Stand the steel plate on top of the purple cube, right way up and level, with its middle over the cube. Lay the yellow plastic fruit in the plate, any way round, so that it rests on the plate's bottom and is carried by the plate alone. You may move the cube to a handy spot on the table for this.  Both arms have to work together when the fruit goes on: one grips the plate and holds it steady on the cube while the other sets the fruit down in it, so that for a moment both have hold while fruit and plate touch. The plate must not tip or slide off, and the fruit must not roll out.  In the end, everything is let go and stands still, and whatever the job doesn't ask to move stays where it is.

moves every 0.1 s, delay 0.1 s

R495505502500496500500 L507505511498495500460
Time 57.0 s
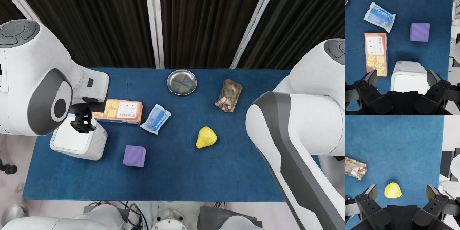C568 R566644293500600497494497400085e558556178 L445643305501600500491500400085e433556189

R489510504500492500500 L514509521497489500460
R486514506500491500500 L519514531496488500460
R488514506500492500500 L519513531496489500460
R489512505501493500500 L517511528496488500460
R493507503501496501500 L511506517498493500461
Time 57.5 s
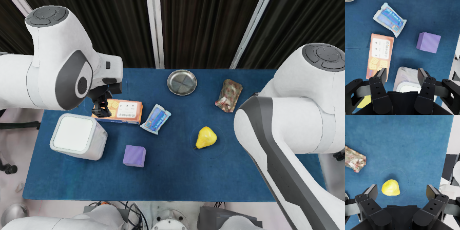C568 R561649295501600497508497400085e560555181 L452649316502600494510494401050e436551205

R492508503500495501500 L512507518498494500470
R490511505500493500500 L514510522498490499479
R485516507500491500500 L520515531496488499488
R491510504500495500500 L512510520497493499500
R493508504500496501500 L510506517498494499500
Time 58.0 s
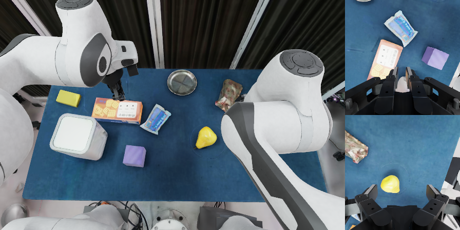C568 R556655297501600498520497402085e561553185 L460655327504599489526489404015e439549223

R491510505501493501500 L513507519498490499500
R486517506500491500500 L520516528496488499500
R492512503500495500500 L513512521497493500500
R493509504500495500500 L511508518498494499500
R491510504501493500500 L513508520498490499500
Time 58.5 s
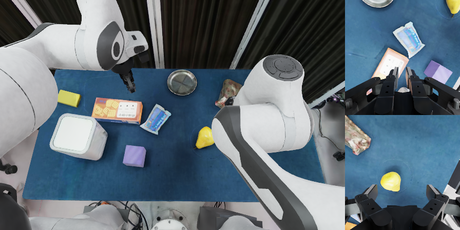C568 R551661299501600498530498405085e561552190 L466660337507599486539484409015e440550238

R487517505500491500500 L519516528497488498500
R492512504500495500500 L513513520498494499500
R495510504500495500500 L511509517498494499500
R492511504501493501500 L513509519498490498500
R489518504500491500500 L519518528496488497500
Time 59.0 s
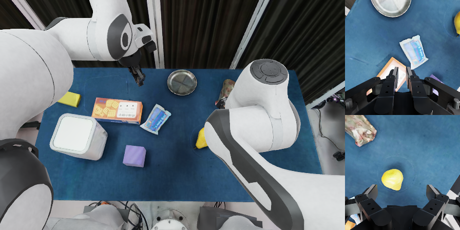C568 R547666301501600499542498409085e561550196 L473665347511598484554480418015e442554250

R493513503500495500500 L513514519498493498500
R495511504500495500500 L511510517498494499500
R493512504501493500500 L514510519498490498500
R490519504500492500500 L519520527497488497500
R494513503500495500500 L512516518498493499500
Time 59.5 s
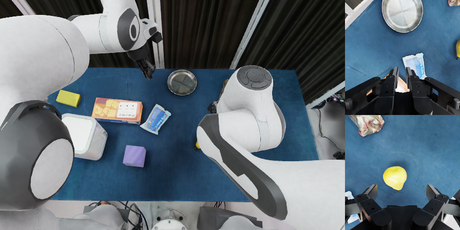C568 R543674302501600499554499416085e561549203 L480673358518597482567474430015e443560263

R496511503500495501500 L510512515499494499500
R495513504500492501500 L512512518498490498500
R492520504500491500500 L516523526498488497500
R495514503500495500500 L510518517499494498500
R497509502501495500500 L510514514499493498500
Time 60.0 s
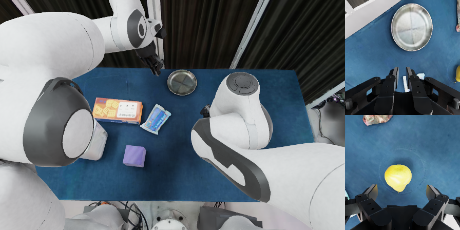C568 R540682304501600499564499423085e560549212 L487683368524595482576470443015e445568275

R498510502500493500500 L511515516498490497500
R496516502500492500500 L513527522498489497500
R498512502500495500500 L509521515499493498500
R498508502501495501500 L507513509499493498500
R499507501500494501500 L505510507499491498500
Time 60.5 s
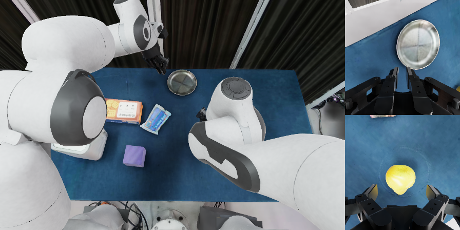C568 R538687305501600500572499430085e559549218 L492692375531594484583465456015e447576283

R499510500500495500500 L505518508499492498500
R499509501500496500500 L505517507499494498500
R499505502500497500500 L504509505500495498500
R499504501500497500500 L502506504500495498500
R499505501500497500500 L501508501500496499500
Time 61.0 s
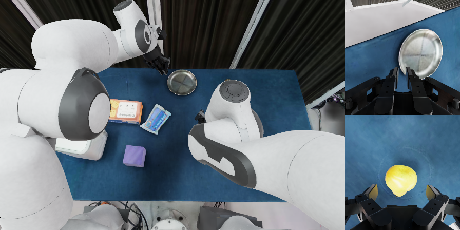C568 R538690305500600500577499436085e558549221 L493698378535592486586462467015e447579286

R499505501500497500500 L502509501500496499500
R500505501500497500500 L502507502500495498500
R500505501500496501500 L502507501499496498500
R500505501500497501500 L501508501499496499500
R500503500 L502505501
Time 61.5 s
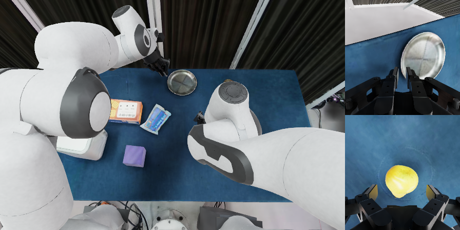C568 R538692305500600500581500441085e558550223 L494702378538592488588460474015e447581287

L502501502
hold
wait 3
R499510500 L504508500
R499519500 L508517499
R499528500 L510521500
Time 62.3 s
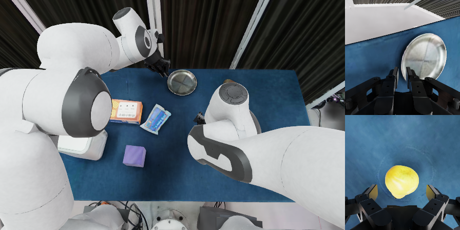C568 R537695305500600500581500442085e557550226 L495704378539591488588460475015e447582288

R500528502 L509518500
R500523502 L505510500
R500521502 L503508500
R500511501501500499460 L502505501501500499485
R500504501501500499460 L502502501501500499485
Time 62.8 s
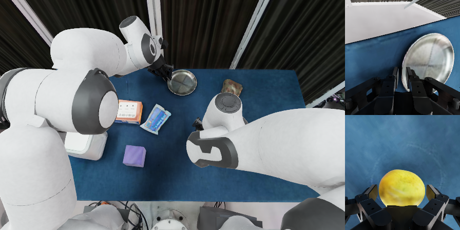C568 R537707304499600500581500442083e555553238 L498711377539591488588460475014e449586291

R500499501500500500460 L500499501500500500488
R500499500499500500460 L499502499500501501492
R500501500499500500460 L499502500500501501492
R500501500500500500460 L499502500500500500492
R500501500500500500460 L499502499
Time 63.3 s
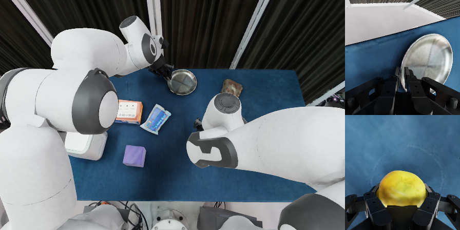C568 R537707305500600500581500442067e554554239 L498711378539591489588459475008e449586291

L499502499
hold
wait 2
R500490500 L500492500499500495492
R500479500 L501483500497500490492
R499462500 L501469499496500484492
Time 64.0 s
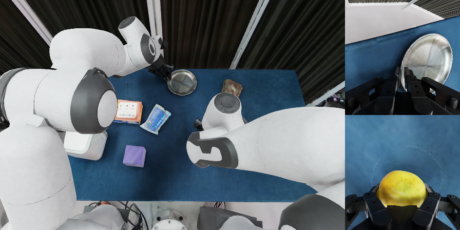C568 R537706305500600500581500442067e555553237 L498710377543590488586456476008e447586291

R498454498 L501460499495501481493
R496453496 L502458497495500480494
R495455497 L501460496495500481500
R493463497 L501466496497500484500
R493470497 L502471495497500486500
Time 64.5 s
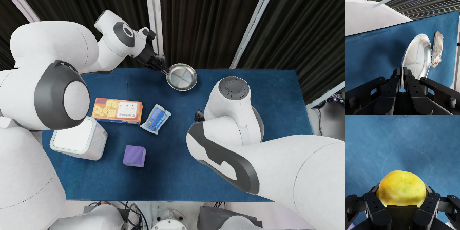C568 R536686305500600500581500442067e559549217 L497695376566573481570431481004e436583290

R495486497 L502483497498500492496
R498495498 L502492499499500496496
L504496501
L504495502
R499498500 L502495502
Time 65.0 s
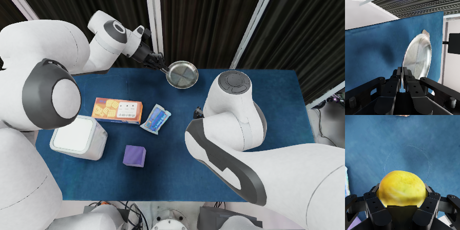C568 R535679304500600500581499442067e560549211 L497689374574564478561423483004e432583289

R499498500 L502494502
L502496500
L501497500
hold
hold
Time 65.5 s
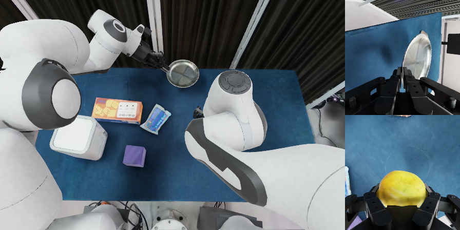C568 R534679304500600500581500442067e560549210 L497688375575563478561422483004e432582289

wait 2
R488497497500498500490 L494499487500506500496
R476494494500496500490 L488498474500511500496
R467492492500496500490 L482498467500513501496
R469494492500497500490 L482498468501512501496
R471495493500497500490 L484499467500513500496
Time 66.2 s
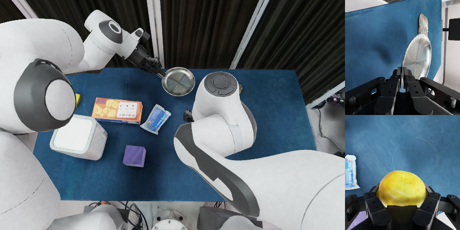C568 R524676302500600500584500446067e560549209 L492687364571563468557422474004e431580287

R481497496 L490500479500508500496
R480498496500498499490 L488500480500507500496
R476499495500497499490 L486500473501510500496
R466498492500496500490 L483500465500513501496
R479498496 L489500480501508501496
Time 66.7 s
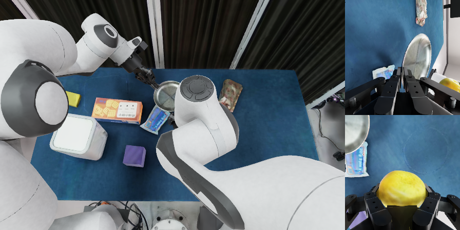C568 R511675298500600500587500451067e558549209 L485686350564563455551422464004e430576283

R482499497499498500490 L490501480500508500496
R476500495500497499490 L487502473500511500496
R465500492500496499490 L482502465500513501496
R479500495 L488500480501507501496
R483501498500498500490 L489500480500507500496
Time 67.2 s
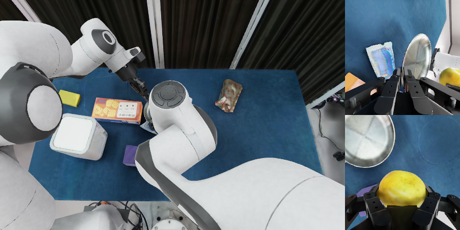C568 R499674295500600500590500456067e556549211 L479687338555563445545422456004e430572280

R476501497500497500490 L486502474500511499496
R465501493500496500490 L482503466500513500496
R478501496 L489501479501507501496
R482502497500498499490 L490501479501507501496
R476503495500496499490 L486503474501511500496
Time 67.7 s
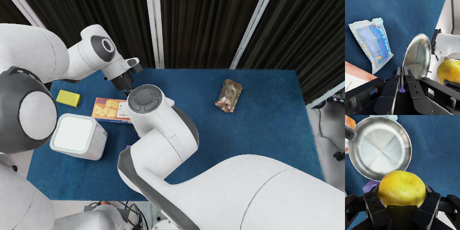C568 R487674292500600500592500461067e552549215 L472687325545563437537422449004e430568275

R465504492500496500490 L482504466500513500496
R479502497 L489502480500508500496
R482503498500498500490 L489502481500509500496
R476505495500496500490 L486504475501513500496
R472507494500496500490 L486504473500512501496
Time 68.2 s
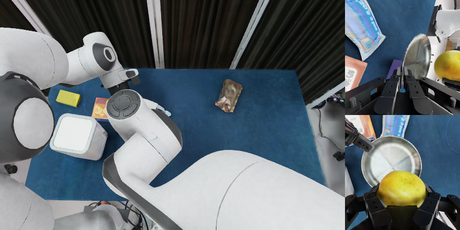C568 R475675289500600500594500467067e549550220 L465688312532563429525422443004e431565272

R479510497500497499490 L489506477501511501496
R484512499500496499490 L489508480501513500496
R487509498 L493507487500508500496
R494512500 L498506497
R501514503 L499507503
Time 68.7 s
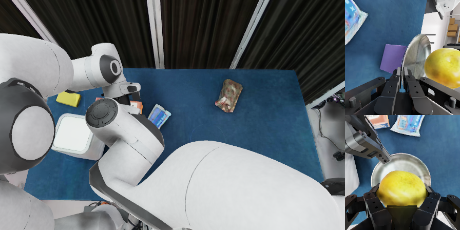C568 R465679287500600499596499473067e543552227 L460691301519563424516422439004e433563269

R499514502 L500507501
R498513501 L500507501
R499509501 L500504501
R499511501 L499504501
R499509501 L500504501
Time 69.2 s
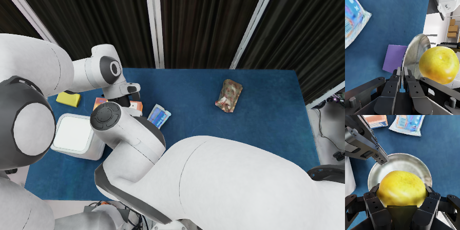C568 R466685287500600499596499473067e542553230 L460693302520563425516422439004e433564271

R499506501 L499502501
R499506501
R499509501
R499509501
R499507501
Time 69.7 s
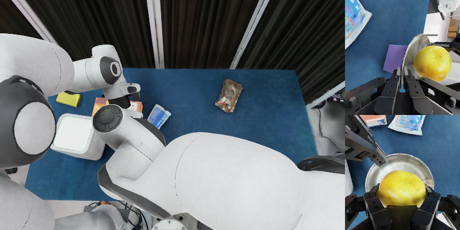C568 R466689287500600499596499473067e541554233 L460693302519563425516422439004e433564271

R499504500
R499504500
R500503500
R500503500
R500503500
R500503500
R500503500
hold
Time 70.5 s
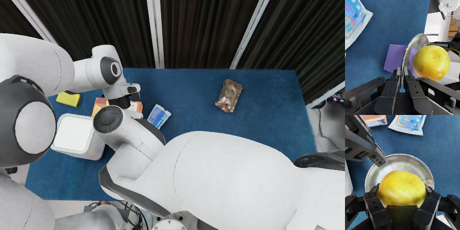C568 R466689288500600500596500473067e540555233 L460694302519563425515422439004e433564271

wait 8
R500501500500500500518
R500500500500500500518
R500499499500500500518
R499497500500500500512 L500503501
R499493501 L500505501501500500519
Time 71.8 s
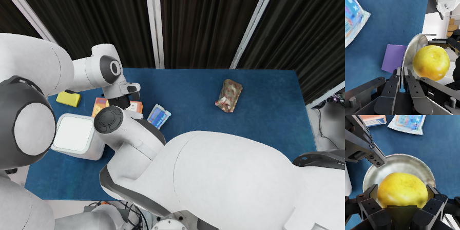C568 R466690287500600499596499473084e540555233 L460692302519562424515422440004e433564271

R500490501 L500504500501501500519
R500480500 L500502501501501500518
R500472499 L499501501500500501509
R500464499 L499498503
R501462499 L498496506
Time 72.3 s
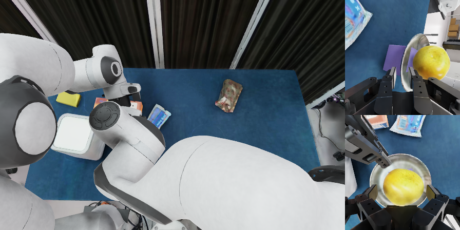C568 R465682288500600500596500472085e543553229 L460693302519563425516422439023e433564271

R501477499 L498496505
R504477498 L497490510
R507472497 L495484516
R511461496 L494470523
R512461494 L493463522
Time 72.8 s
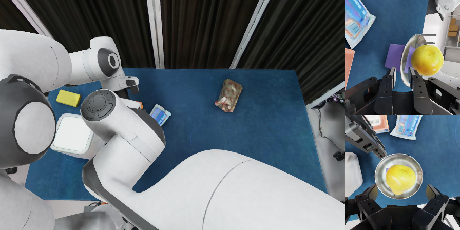C568 R467667287500600500596500472085e548550220 L459688308519563425516422439023e433564271

R510474495 L495466515
R510479496 L497472509
R506488497 L499487502
R502494498 L500496500
hold
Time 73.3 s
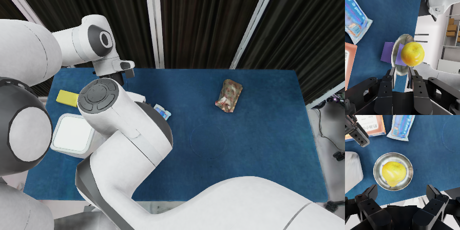C568 R472656286501600500596499472085e553549210 L457675314519563425516422439023e433562268

hold
R499498499
R499498499
R500498499
hold
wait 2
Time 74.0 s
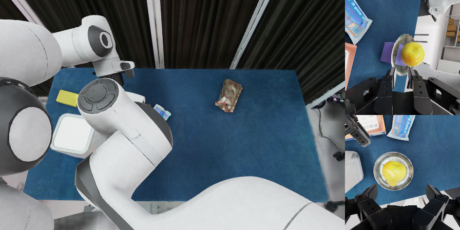C568 R471656285500600500596499473085e553549210 L457675314519563425516422439023e433562268

hold
hold
hold
hold
hold
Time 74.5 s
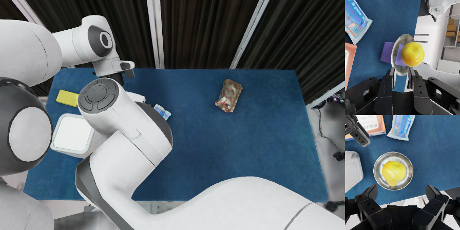C568 R472656285500600499596499473085e553549210 L457675314519563425516422439023e433562268

hold
hold
hold
hold
hold
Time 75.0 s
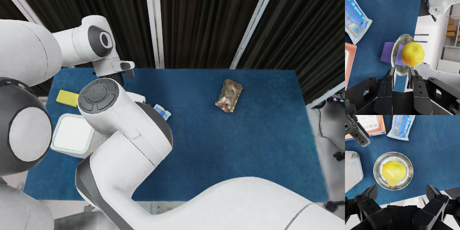C568 R472656285500600499596499473085e553549210 L457675314519563425516422439023e433562268

hold
hold
hold
hold
hold
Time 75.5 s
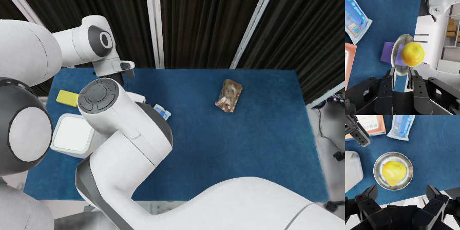C568 R472656285500600499596499473085e553549210 L457675314519563425516422439023e433562268

done
